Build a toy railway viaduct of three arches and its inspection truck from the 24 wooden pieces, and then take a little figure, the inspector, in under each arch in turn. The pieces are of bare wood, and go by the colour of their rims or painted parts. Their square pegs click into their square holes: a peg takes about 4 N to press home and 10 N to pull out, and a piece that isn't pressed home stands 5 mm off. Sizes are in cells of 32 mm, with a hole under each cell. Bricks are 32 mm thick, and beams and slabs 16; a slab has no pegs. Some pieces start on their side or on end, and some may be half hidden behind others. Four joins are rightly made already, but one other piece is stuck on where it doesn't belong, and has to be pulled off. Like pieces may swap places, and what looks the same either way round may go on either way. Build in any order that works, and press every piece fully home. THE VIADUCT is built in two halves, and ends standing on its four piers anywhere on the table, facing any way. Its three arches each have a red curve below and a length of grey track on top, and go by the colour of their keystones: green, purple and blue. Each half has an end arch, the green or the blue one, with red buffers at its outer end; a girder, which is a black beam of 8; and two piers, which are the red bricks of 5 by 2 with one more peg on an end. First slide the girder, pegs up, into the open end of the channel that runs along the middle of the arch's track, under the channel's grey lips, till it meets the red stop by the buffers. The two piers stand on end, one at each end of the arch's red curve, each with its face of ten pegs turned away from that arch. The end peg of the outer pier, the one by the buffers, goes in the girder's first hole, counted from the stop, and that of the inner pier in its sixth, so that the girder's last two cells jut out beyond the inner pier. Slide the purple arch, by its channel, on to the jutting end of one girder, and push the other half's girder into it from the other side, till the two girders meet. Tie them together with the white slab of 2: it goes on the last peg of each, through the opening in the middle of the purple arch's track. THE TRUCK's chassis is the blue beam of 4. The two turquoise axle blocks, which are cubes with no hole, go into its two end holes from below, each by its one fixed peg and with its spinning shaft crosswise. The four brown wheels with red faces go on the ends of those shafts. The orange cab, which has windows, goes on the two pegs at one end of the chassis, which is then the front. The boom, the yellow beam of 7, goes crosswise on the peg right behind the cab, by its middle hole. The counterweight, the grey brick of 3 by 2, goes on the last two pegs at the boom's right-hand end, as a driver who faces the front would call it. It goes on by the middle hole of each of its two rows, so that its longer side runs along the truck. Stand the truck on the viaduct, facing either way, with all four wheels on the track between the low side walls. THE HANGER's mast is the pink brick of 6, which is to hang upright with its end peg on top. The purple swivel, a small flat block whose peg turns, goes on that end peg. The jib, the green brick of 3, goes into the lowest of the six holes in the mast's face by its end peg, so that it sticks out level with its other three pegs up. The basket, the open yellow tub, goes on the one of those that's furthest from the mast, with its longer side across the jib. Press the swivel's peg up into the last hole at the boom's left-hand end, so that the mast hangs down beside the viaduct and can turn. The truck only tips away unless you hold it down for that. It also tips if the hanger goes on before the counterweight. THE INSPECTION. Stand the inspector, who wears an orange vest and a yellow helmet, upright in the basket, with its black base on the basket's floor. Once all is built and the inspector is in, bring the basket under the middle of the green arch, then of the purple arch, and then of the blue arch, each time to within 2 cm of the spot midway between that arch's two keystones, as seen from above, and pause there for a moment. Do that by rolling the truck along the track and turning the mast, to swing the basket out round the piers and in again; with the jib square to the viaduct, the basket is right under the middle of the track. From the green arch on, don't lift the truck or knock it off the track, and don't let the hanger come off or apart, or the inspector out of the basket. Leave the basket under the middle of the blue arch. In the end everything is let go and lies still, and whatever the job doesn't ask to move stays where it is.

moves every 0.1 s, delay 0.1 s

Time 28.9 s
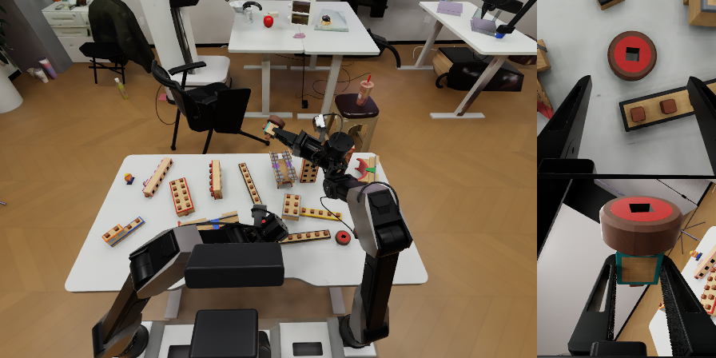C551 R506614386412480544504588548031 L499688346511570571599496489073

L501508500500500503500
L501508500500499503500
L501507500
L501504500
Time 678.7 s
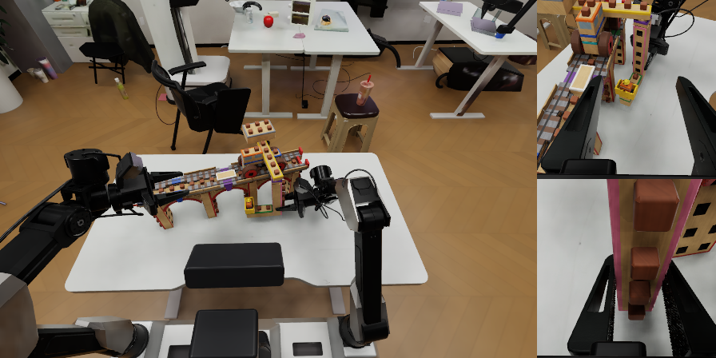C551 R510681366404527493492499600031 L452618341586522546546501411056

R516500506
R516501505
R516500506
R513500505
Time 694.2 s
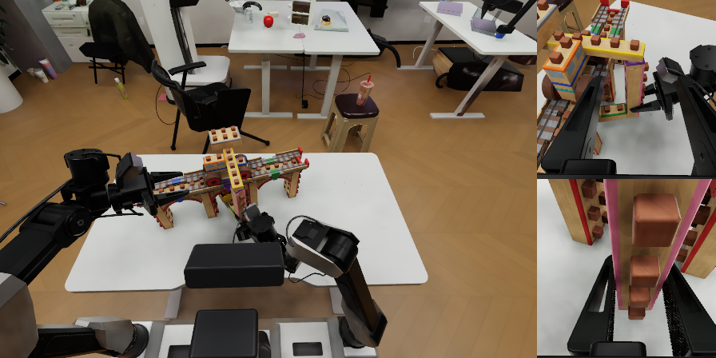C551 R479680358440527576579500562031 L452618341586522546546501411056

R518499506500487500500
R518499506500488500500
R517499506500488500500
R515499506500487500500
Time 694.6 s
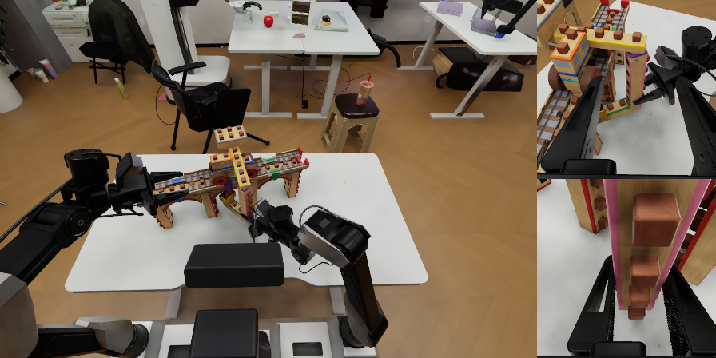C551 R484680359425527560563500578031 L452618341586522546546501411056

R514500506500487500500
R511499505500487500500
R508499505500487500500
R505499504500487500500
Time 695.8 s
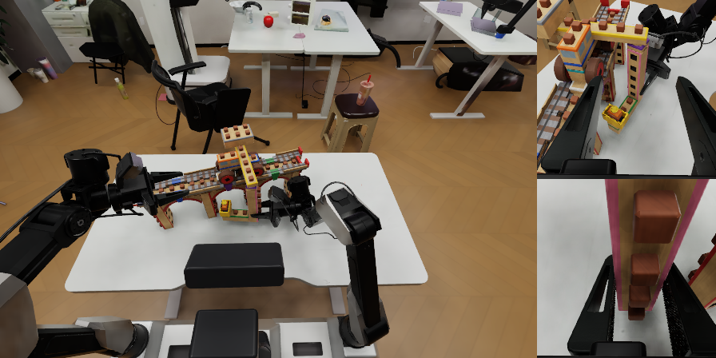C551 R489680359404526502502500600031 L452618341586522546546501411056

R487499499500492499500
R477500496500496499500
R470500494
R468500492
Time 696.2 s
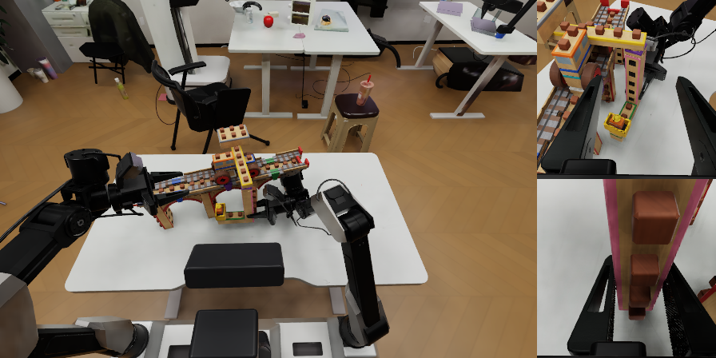C551 R483680358404527493492500600032 L452618341586522546546501411056

R468499491
R467499491
R467499491
R467499491
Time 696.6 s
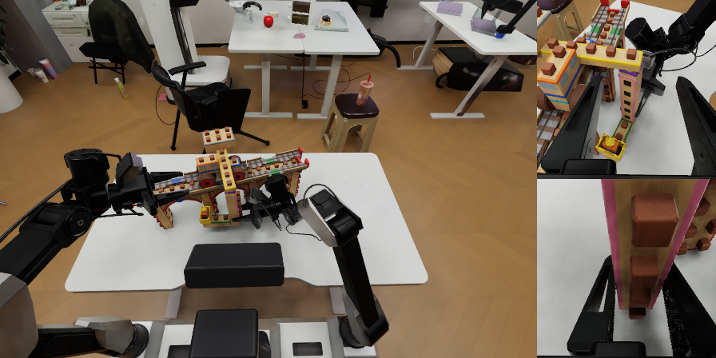C551 R471681354404527493493500600032 L452618341586522546546501411056

R467499491
R467499491
R467499490
R471499492501502500500
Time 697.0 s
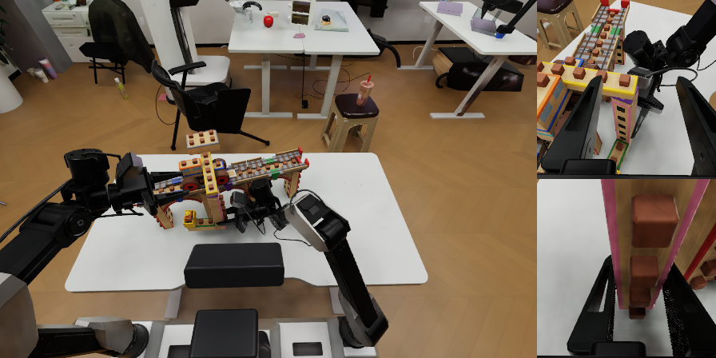C551 R459681350404527493493500600032 L452618341586522546546501411056

R475499493501504500500
R486499496500509501500
R495498498500513501500
R501498498500515500500
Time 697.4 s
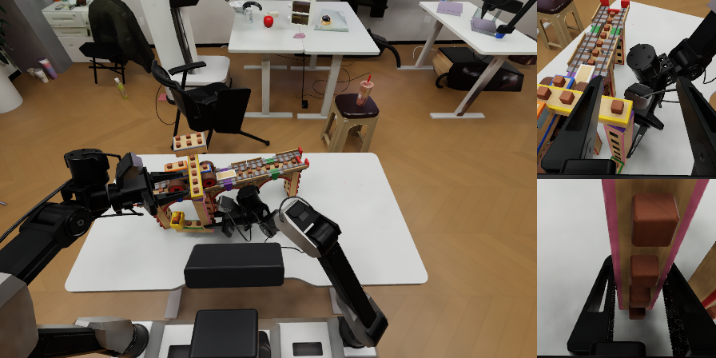C551 R450681348404527502502500600032 L452618341586522546546501411056

R502498498500515500500
R501499499500515500500
R500498499501515500500
R500498499500516500500
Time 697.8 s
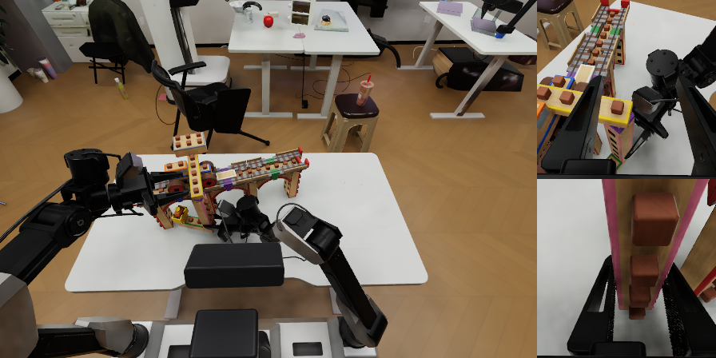C551 R451681349407527523524500597032 L452618341586522546546501411056

R500498498500515501500
R499498497500515501500
R498498497500515500500
R495498496500515500500
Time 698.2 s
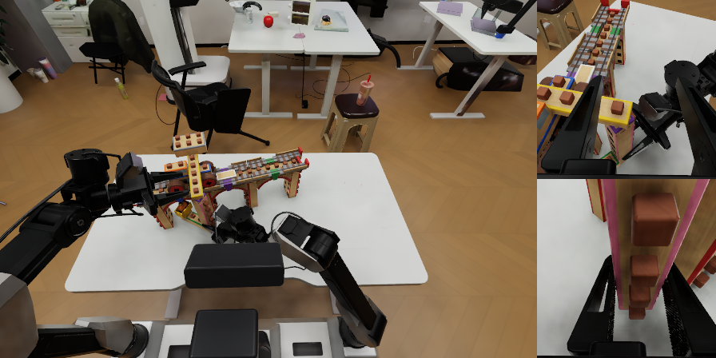C551 R451681349416527547548500588032 L452618341586522546546501411056

R493498496500514500500
R490498495500514500500
R488499495500514500500
R486499494500514500500
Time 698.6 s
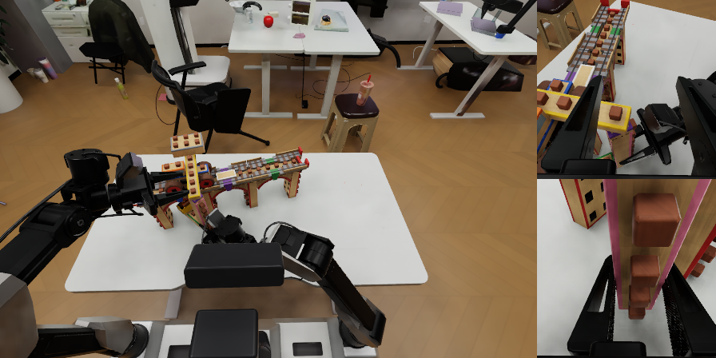C551 R449681349427527562565500576031 L452618341586522546546501411056

R486499494500514500500
R485499494500514500500
R484498493501514500500
R483498492501513501500
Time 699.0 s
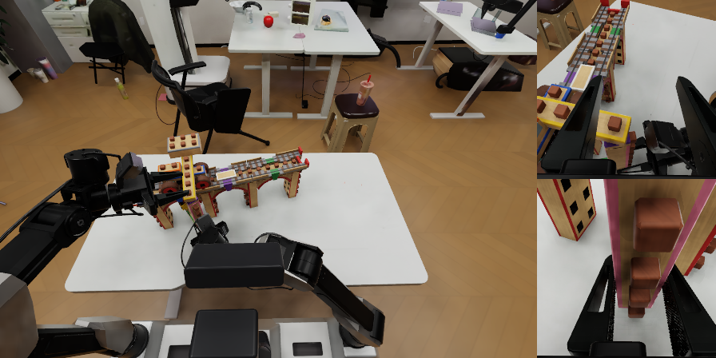C551 R445681349444528578581500559032 L452618341586522546546501411056

R482498491501511501500
R485497491500506500500
R486497491500505500500
R489495494501507501500
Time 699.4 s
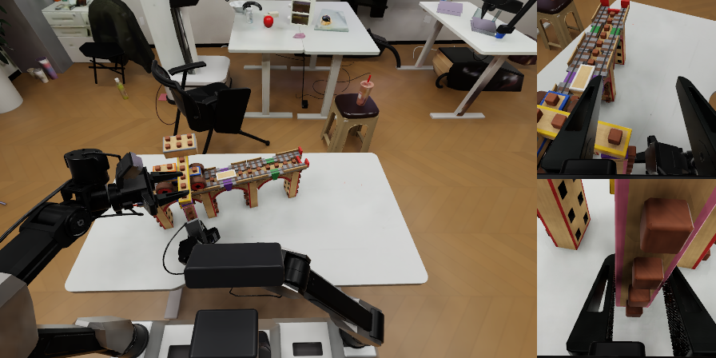C551 R441682347457528586589500545032 L452618341586522546546501411056

R489496495501508501500
R492498496500506500500
R493498497500506500500
R493498498500507500500
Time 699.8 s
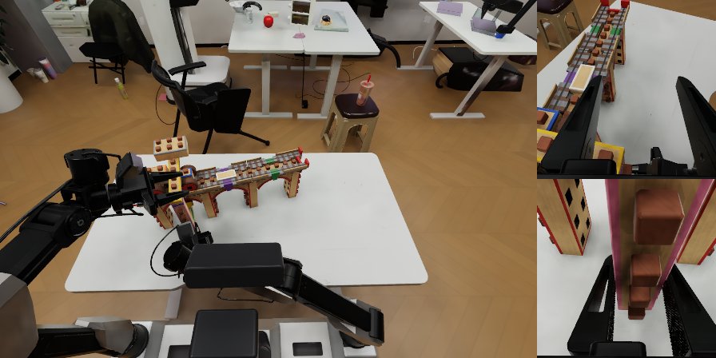C551 R438681345466528590593500536031 L452618341586522546546501411056

R493498498501506501500
R495498498
R498498498
R500498499
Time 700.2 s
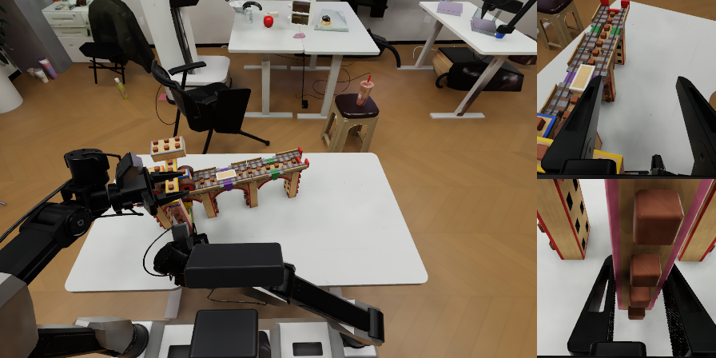C551 R436681345471527592595500530031 L452618341586522546546501411056

R500498499
R500498499
R500498499
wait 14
R500500500500500500540
R500500500500500500540
R500500500500500500531
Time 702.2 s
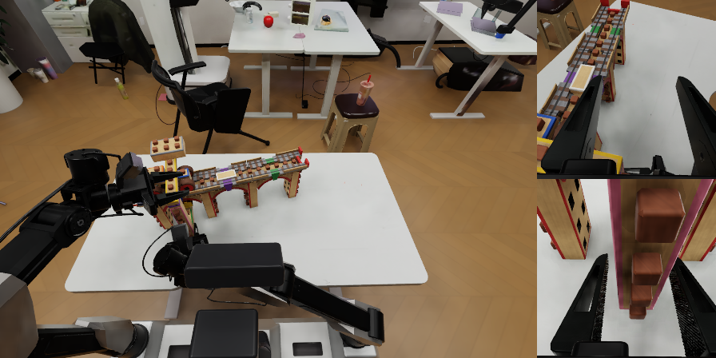C551 R436681345471527592595500530054 L452618341586522546546501411056

R500500501500500500512
hold
hold
hold
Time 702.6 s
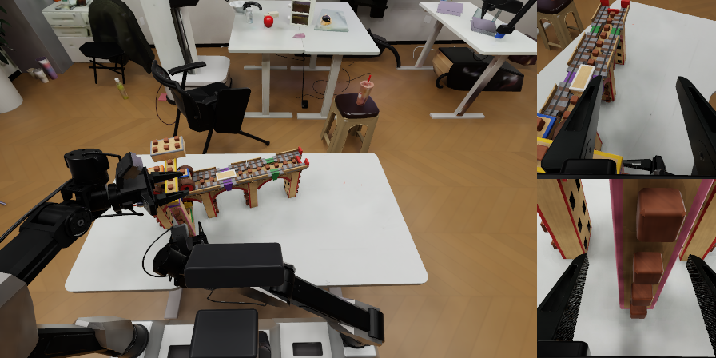C551 R436681345471527592595500530075 L452618341586522546546501411056

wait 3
R501500497500496500500
R501499493500493500500
R504498489499489499500
R505497487500486499500
R507497486500485500500
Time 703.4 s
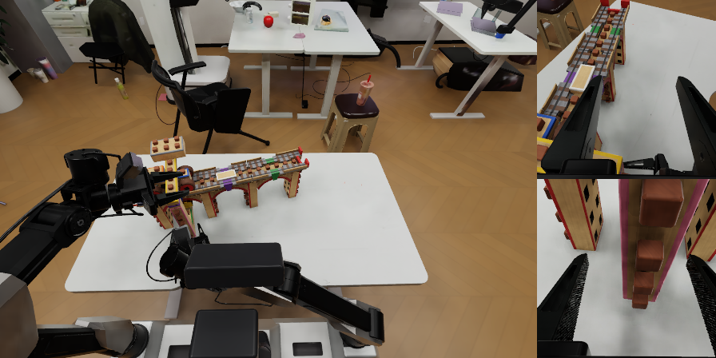C551 R436680340457527586590500544075 L452618341586522546546501411056

R507499485500485500500
R508499486500486499500
R507498486500486499500
R506498492500492500500
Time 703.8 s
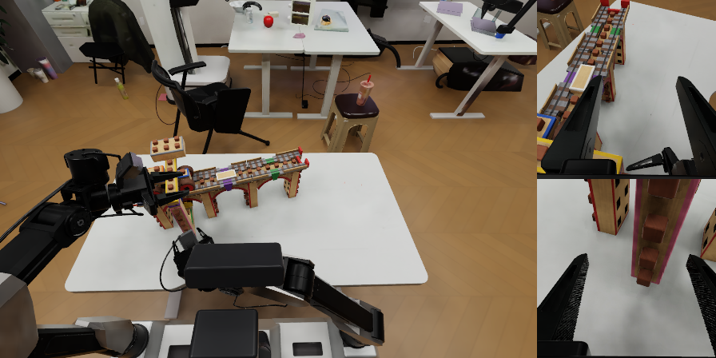C551 R438679335441527576579500561075 L452618341586522546546501411056

R505499494500493500500
R503500492500490500500
R505500492500491499500
R504499497500496499500
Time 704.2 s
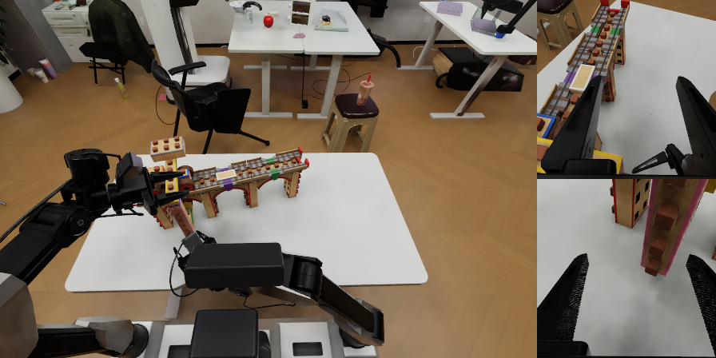C551 R439679331431527568570500571075 L452618341586522546546501411056

R503498496500496500500
R502499494500493500500
R504499494500493500500
R504499495500493500500
